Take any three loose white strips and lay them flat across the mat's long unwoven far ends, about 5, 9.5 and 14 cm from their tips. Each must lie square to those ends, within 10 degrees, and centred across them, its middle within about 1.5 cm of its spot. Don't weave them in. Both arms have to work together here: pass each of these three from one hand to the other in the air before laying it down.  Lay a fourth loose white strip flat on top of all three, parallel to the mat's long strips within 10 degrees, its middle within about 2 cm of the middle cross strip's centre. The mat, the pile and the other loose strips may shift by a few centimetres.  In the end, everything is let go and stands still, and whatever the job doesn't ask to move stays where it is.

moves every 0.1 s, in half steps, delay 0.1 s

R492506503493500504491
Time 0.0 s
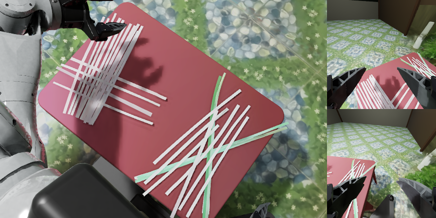C574 R563695246546559567584497445080e494625143 L472695368575557534543497410079e432657267

R485514502485500510492
R473520510477500516486
R464526513470500521490
R451534519465500527486
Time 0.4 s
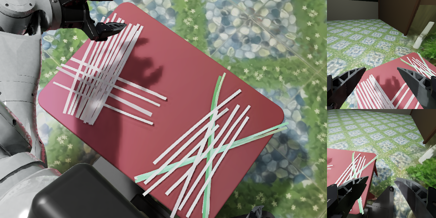C574 R558700245539573556584497445066e495628146 L472695368575557534543497410079e432657267

R444540523461498529491
R436550526460498527486
R461530524481500514490
R451544516471494518495e667542519
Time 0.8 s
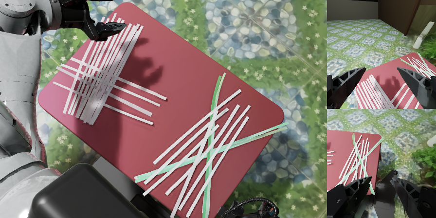C574 R547709248524590536583500444050e502640155 L472695368575557534543497410079e432657267

R438562517465494519491e642550553
R417588518460492523491e597556584
R413600519467492518486e553548585
R426596525482494509490
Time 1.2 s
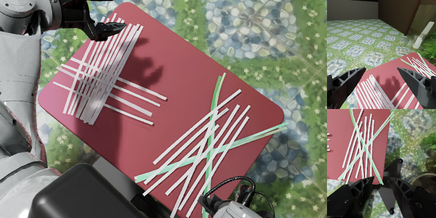C574 R534722250510598516584500446038e521648162 L472695368575557534543497410079e432657267

R439592519495498503486
R445592513500500500491
R465578505503498498495e529508524
R479566504507498496500e530504519
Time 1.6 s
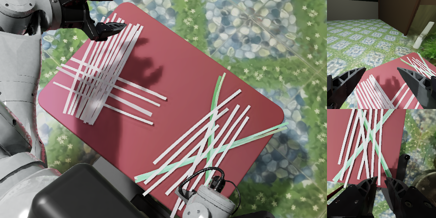C574 R522740254508599513584500446023e523652171 L472695368575557534543497410079e432657267

R500544500506498494500
R498528497
R502512499
R502504499
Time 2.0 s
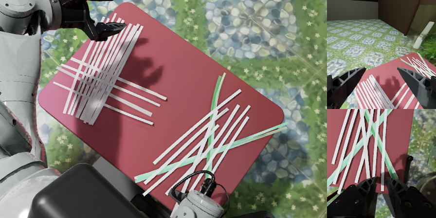C574 R520748254510598516585500447023e527653174 L472695368575557534543497410079e432657267

hold
hold
R501504502
R503510501
R506512501
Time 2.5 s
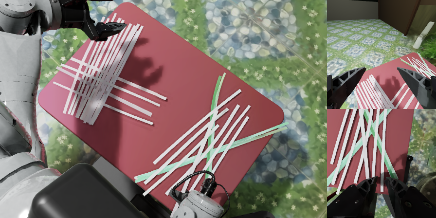C574 R521749254510598516585500447023e527653174 L472695368575557534543497410079e432657267

R504508500
R503508501
R500512500
R500512500
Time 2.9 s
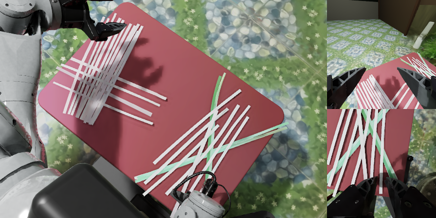C574 R521751254510598516585500447023e528653174 L472695368575557534543497410079e432657267

R498512501
R499512503
R499512503
R499510503
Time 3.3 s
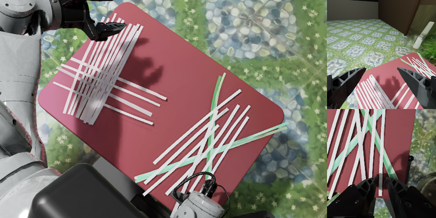C574 R521753254510598516585500447023e528653175 L472695368575557534543497410079e432657267

R498510501
R498510501
R498508501
R499508503
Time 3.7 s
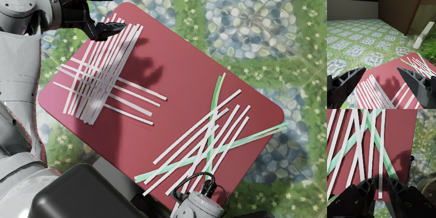C574 R521755254510598516585500447023e528653176 L472695368575557534543497410079e432657267

R499508503
R500500500
R500500500
hold
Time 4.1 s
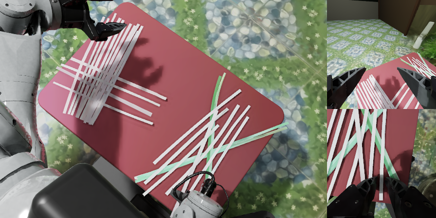C574 R521755255510598517585500447023e528654177 L472695368575557534543497410079e431656268

hold
R499500498500500500490 L504506495498508504495
R500498496500500500490 L509510492497518507495
R500498496500500500481 L518518487497530514490
R500500496500500500486 L523524481496540519493e435476555
R501484497499500498495 L530530477496548524490e427468569
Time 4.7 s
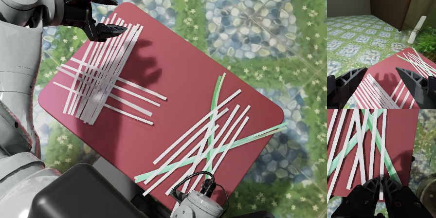C574 R521755255510598517585500447007e528653177 L474697366575562521529498404070e428655273

R500466500499498498495 L526542470496554528493
R494446525501488502495 L533542466497556525490
R494436544501478502495 L532536473501554525493
R491444581503466498495 L531534474504554526490e483462579
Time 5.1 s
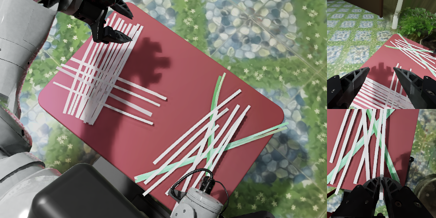C574 R520748256509598516588500453007e528653177 L480704360566575494492499400058e419649287

R487458604503454498495 L531534474506554525493e488458578
R482470619503450501495 L525540472510556527489
R490476620503450498495e566496621 L531542471510556524492
R490482620503448498495e574482633 L534536474513554520490
